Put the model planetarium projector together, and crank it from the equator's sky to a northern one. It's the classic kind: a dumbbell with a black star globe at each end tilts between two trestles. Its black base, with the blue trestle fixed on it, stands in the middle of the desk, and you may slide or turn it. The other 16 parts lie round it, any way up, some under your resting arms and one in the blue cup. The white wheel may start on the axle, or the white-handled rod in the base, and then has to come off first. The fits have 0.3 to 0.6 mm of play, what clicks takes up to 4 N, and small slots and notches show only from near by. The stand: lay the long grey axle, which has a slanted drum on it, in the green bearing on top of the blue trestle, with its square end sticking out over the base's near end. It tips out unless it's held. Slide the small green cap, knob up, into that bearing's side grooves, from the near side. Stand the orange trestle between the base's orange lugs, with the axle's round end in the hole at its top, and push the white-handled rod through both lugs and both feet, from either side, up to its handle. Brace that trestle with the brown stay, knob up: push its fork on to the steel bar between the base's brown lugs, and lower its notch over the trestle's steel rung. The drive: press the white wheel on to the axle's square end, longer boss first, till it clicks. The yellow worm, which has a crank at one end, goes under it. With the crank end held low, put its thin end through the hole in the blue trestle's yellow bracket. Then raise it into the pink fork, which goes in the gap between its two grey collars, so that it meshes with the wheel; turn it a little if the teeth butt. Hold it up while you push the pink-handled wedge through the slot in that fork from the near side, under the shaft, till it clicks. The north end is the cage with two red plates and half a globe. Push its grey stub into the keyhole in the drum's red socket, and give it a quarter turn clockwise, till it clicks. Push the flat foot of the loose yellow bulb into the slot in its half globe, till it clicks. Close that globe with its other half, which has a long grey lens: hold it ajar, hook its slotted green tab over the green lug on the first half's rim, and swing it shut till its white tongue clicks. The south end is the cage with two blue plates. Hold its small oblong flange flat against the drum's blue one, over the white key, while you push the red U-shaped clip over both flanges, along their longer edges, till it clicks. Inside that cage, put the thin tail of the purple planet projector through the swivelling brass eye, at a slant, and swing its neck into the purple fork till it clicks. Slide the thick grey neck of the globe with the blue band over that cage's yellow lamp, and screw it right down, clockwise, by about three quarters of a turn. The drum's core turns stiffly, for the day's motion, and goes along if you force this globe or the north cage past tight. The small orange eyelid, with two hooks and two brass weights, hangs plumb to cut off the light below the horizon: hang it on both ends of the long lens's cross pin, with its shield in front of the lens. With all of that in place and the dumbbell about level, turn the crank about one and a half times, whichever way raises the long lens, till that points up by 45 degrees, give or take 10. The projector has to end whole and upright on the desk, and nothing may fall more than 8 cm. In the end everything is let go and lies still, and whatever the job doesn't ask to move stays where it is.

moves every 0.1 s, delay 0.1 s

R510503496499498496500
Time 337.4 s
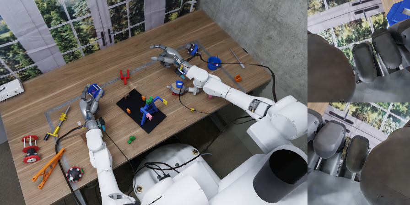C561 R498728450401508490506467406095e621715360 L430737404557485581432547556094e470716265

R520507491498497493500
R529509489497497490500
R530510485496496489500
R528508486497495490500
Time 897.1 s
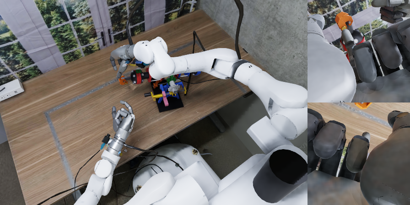C561 R460698401486598486529491405036e569670390 L459724374448489585576448540033e444682247

R522478506 L508500497495501490500
R525473508 L510498497495502488500
R515482503 L508498498497502493500
R518486504e517480510 L508499498497501493500
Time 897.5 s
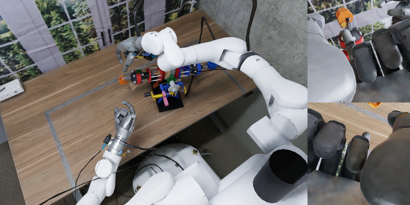C561 R468689404486598487529492405036e578661396 L462724373449501586569441542033e443679245

R527488506500499499500e527478512 L507500498496501490500
R533483510 L510499498495502489500
R520489504 L507499499497501493500
R520493503501499500500 L507498499497501493500
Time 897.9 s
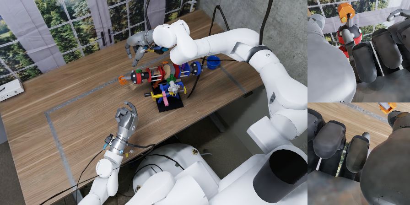C561 R479685407487598487529491405036e588656400 L465724372451513586561435545033e443676243

R529495505e530489506 L508500499496501490500
R535495508501500500500e537488505 L510499500496502489500
R521494504 L508499500497502493500
R521497503501499499500 L506499500497501493506
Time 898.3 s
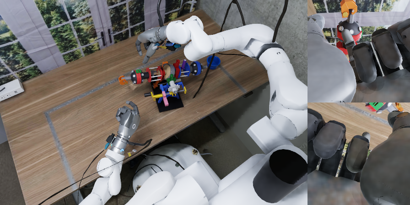C561 R490684409487598488530492405036e599653401 L467724372455524586553430547033e443675242

R530498505 L507500501496501490506
R536499508501500500500 L510500501495502489500
R521500503 L507499500497501494500
R521501502501499499500e526493497 L506499501497501493500
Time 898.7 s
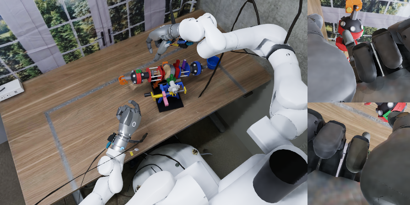C561 R502684412488599489530493405036e611653400 L470724373460534585545427551037e442673242

R529501504e535492494 L507501502495501490500
R536499508502499499500 L508499502495502489500
R522499504 L506498501498501493500
R522501503 L505499502498501494500
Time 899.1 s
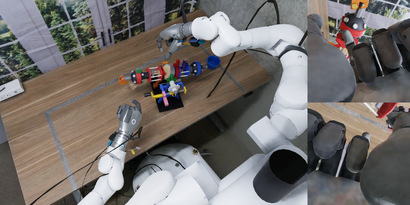C561 R512684414490599490531493405036e623652397 L472725373466544583536425555037e442671241

R529502504501499499500 L507501503496501490500
R535502507 L509500504495502489500
R521500503 L506498503498501494500
R522501503502499499500 L505497504498501494500
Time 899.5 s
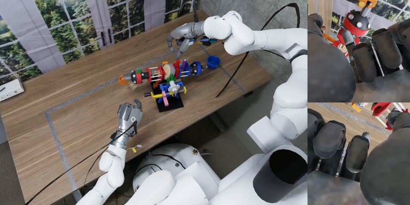C561 R524685416491599491531494405036e637652391 L475726374474553580527424559037e442670242

R529503503502498499500 L506500505496501490500
R536504505502499499500 L508499506496502489500
R522502503 L505498504498501493500
R522503502502500499500 L505498505498501493500
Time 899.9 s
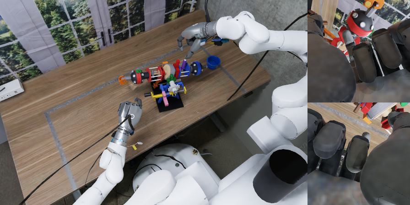C561 R535686418493599492533495406036e648649383 L477726375482561577518425563037e441670242

R529506501501499498500 L507500506496501490500
R540507504502499498500e524540467 L508500507496502490500
R533505503e518541474 L505498505498502494500
R542507503e519553470 L504499506497501493500
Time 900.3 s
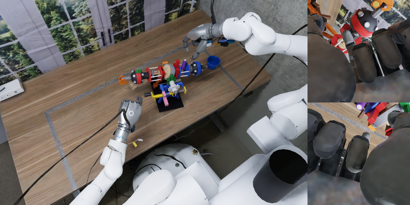C561 R541688417494600494535496406036e653655376 L480727377491567574509426567037e441670244

R549510505502502498500e521556465 L505502507496501490500e500506503
R551514506502502498500e521549462 L507502509496501490500e500507504
R530509503 L503502506497500494500
R524508500 L503502506497501493500
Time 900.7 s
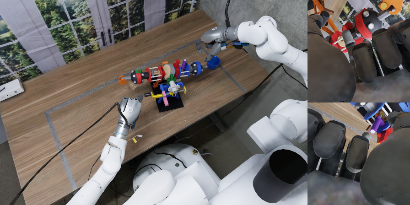C561 R558693418497600496535498406036e660674363 L483727380502571570500430571037e441672246

R530511499501500499500 L505503507496501490500
R534515498501500498500e517514466 L505502509496501490500
R522509499e516498476 L503501507497501494500
R520509499 L503502508497501494500
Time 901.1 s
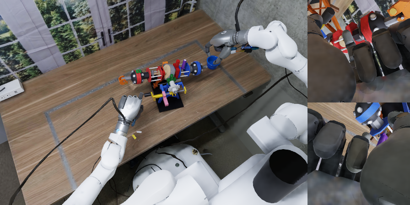C561 R567697418498600498535498406036e664680354 L485729382512574566493434575037e440673248

R521510499501500499500 L504502508496501492500
R520511499e511500477 L504502508497501492500
R516508499e512493481 L502502507498501494500
R514506499500500499500 L501502506498500496500
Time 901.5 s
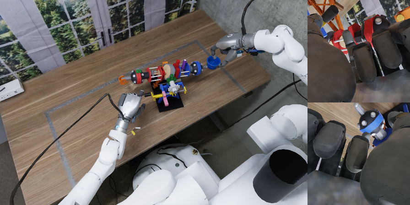C561 R574700417499600499536499407036e667681346 L487730384521576562487440579037e440674251

R511505499 L501502507498500495500
R508504500 L502502507498501495500
R508504500e507491490 L502503507498501495500
R508504500501500499500e508488490 L502502507497500495500
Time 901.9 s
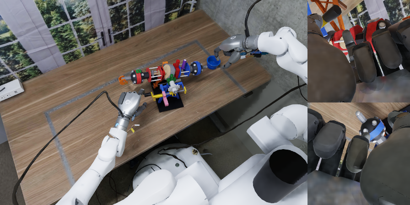C561 R578702416499600499536499407036e669680342 L488731387527576559483443581037e440676253

R508504499 L502503507497500495500
R507504499 L502502507498501495500
R505502500 L500502505499501497500
R503501501e503494496 L499501503
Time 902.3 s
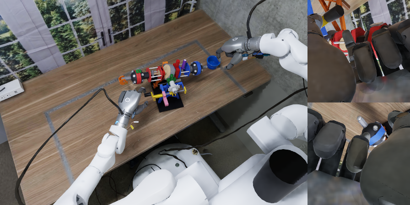C561 R581703416500600499536499407036e671678339 L489732389534576556480448583037e440677256

Re503493498
hold
hold
hold
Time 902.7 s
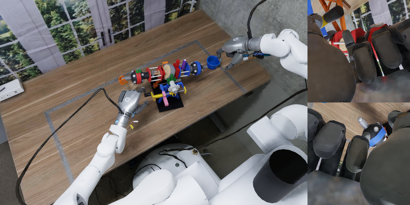C561 R581704416500600500536499407036e672677338 L489732389534575556480448583037e440678257

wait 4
L501503503
L503506506499500499500
L504508508
L504508508499500499500
L502506504
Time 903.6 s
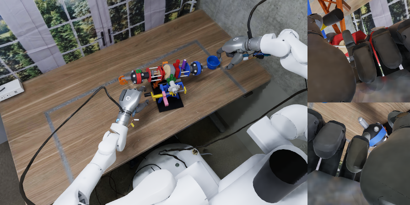C561 R581704416500600500536499407036e672677338 L490734392535576556479448583037e440680259

L502505503
L502506504500500499500
L503506504
L503507504499500498500
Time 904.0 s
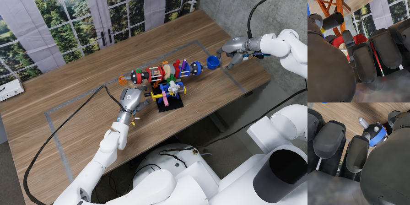C561 R581704416500600500536499407036e672677338 L491735394535575556479449583037e441682261

L504507504
L504507504
L503505501
L502503499499500499461
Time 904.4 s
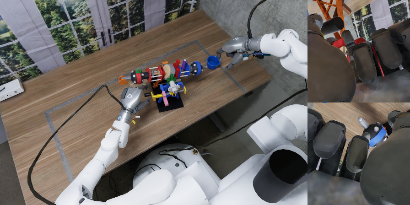C561 R581704416500600500536499407036e672677338 L492737396536575555478449583037e441683263

L501503498499500499461
L501502498500500500488
L502502498500500500488
L502502498500500500488
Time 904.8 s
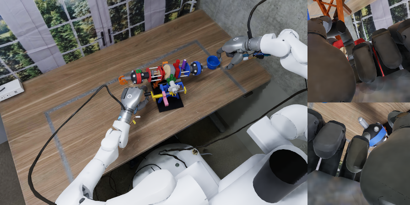C561 R581704416500600500536499407036e672677338 L492737396537575555477450584015e441683263

L501502499
L501501499
L502501499
L501501499
L501501499
L501501499
L501501499
L501501499
L501501499
L501501499
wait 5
L500497500
L500494501
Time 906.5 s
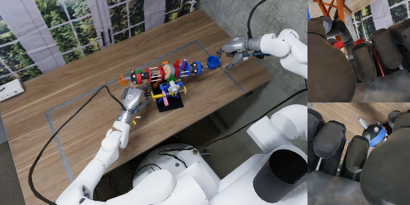C561 R581704416500600500536499407037e672677338 L492737396536575555477450583015e441683263

L501488500
L501482499
L502481495
L503483492
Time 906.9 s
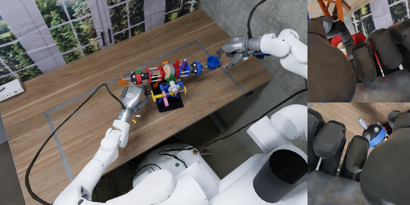C561 R581704416500600500536499407037e672677338 L492733395536575555477450583015e441681262

L503488489
L504491487
L504495485
L505499484
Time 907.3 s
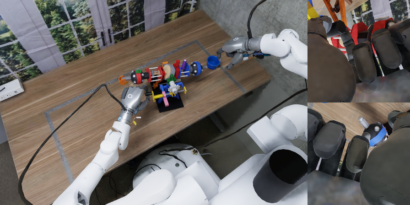C561 R581704416500600500536499407037e672677338 L493729391536575555477450583015e440678257

L504503485
L504507485
L504511487
L503514489
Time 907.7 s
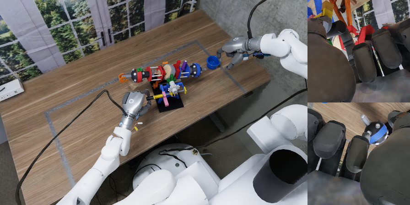C561 R581704416500600500536499407037e672677338 L495730385536575556477449583015e440677253

L502516493
L501519495
L500519500
L499518504
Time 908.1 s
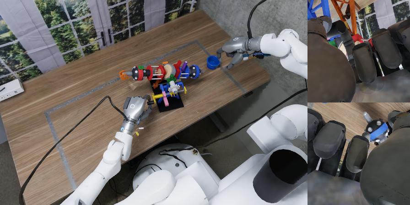C561 R581704416500600500536499407037e672677338 L496737383537575555477450584015e441679254

L497514508
L497512510
L496509513
L495506515
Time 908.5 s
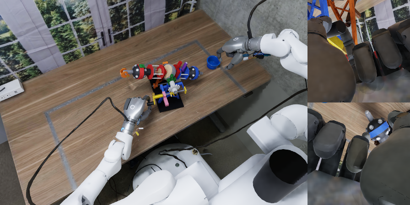C561 R581704416500600500536499407037e672677338 L495741386537575555477450583015e442683257

L495502516
L495499517e503508509
L495494516e502506507
L495491515
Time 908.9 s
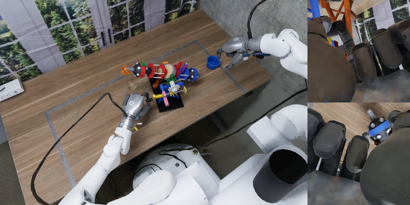C561 R581704416500600500536499407037e672677338 L493742391537575555477450584015e443685261

L496487512
L497484511
L498481507
L498479504
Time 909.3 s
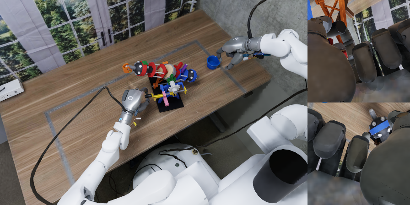C561 R581704416500600500536499407037e672677338 L492739395536576554477451584015e442685262

L500479499
L501481496
L502485491
L503488489
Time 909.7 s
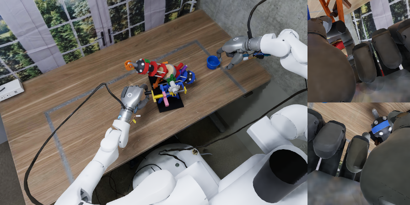C561 R581704416500600500536499407037e672677338 L493731394536575555477450583015e441682260

L503493489
L502496491
L502498492
L502499492
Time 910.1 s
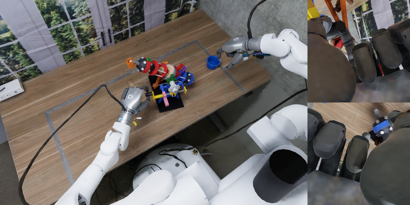C561 R581704416500600500536499407037e672677338 L494729390537575555477450583015e440679256

L501499495
L501500496
L501501495
L501501495
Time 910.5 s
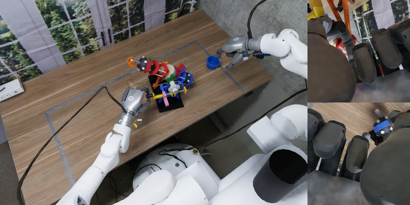C561 R581704416500600500536499407037e672677338 L494729388537575555477450583015e440678254

L500501497
hold
hold
hold
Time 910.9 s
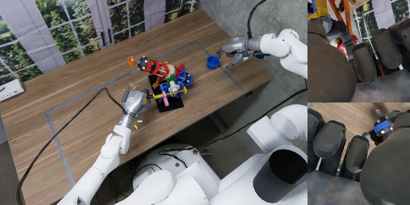C561 R581704416500600500536499407037e672677338 L494729387537575555477450583015e441678254

L499500500500500500522
L500500500500500500522
L500500500500500500515
hold
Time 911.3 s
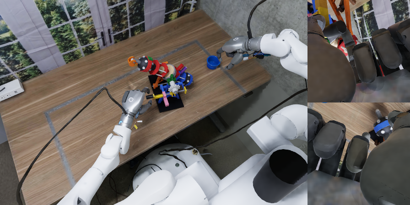C561 R581704416500600500536499407037e672677338 L495729387537575555477450584031e440678254

hold
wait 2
L497495497
L495490494
L491482488
